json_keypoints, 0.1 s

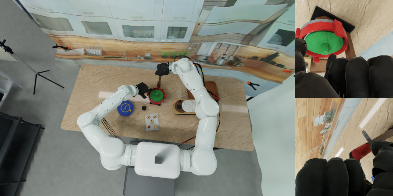R 644 -6 316, 40 -4 -91, -12 -99 -1, 31, tips -31 -113 188, -12 -158 201, -24 -119 108, -11 -113 98, 0 -120 88. L 500 93 181, -13 -22 -97, 87 -49 0, 45, tips -53 124 202, -42 175 198, -32 128 106, -16 126 95, -5 130 83. Camera -38 54 1332, 40 2 -92, 9 -100 1
{"right": {"points": [595.5, -1.1, 425.5, 647.2, 19.4, 316.1, 641.0, -31.7, 315.7], "thumb": [-30.7, -112.9, 187.7], "index": [-12.2, -158.2, 201.0], "middle": [-24.1, -118.8, 108.2], "ring": [-11.1, -113.1, 98.1], "little": [0.0, -120.1, 88.2]}, "left": {"points": [515.7, 119.6, 297.2, 528.7, 76.9, 181.2, 471.8, 108.5, 181.4], "thumb": [-53.1, 123.9, 202.0], "index": [-41.7, 174.9, 197.6], "middle": [-32.1, 128.0, 105.6], "ring": [-15.7, 126.0, 95.0], "little": [-5.2, 130.3, 83.2]}}

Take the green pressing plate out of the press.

{"right": {"points": [587.9, -0.5, 439.7, 639.5, 21.0, 330.1, 633.1, -32.8, 330.0], "thumb": [-29.9, -113.6, 187.5], "index": [-12.1, -158.0, 200.9]}, "left": {"points": [527.3, 86.0, 295.1, 539.7, 43.6, 179.0, 484.0, 74.6, 179.3], "thumb": [-53.5, 123.4, 202.1], "index": [-41.3, 174.4, 197.5]}}
